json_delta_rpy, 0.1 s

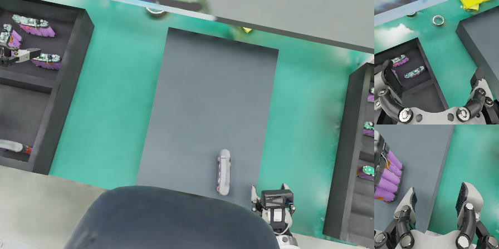R 262 -210 186, 83 23 -50, 26 -96 0, 73. L 455 451 399, 76 -31 -58, -38 -92 0, 121. Camera 193 -3 1068, 21 5 -98, 23 -97 0

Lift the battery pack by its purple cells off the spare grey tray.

{"right": {"position": {"x": -15.9, "y": 10.2, "z": -1.7}, "rotation": {"roll": 0.0, "pitch": -0.3, "yaw": 2.4}}}
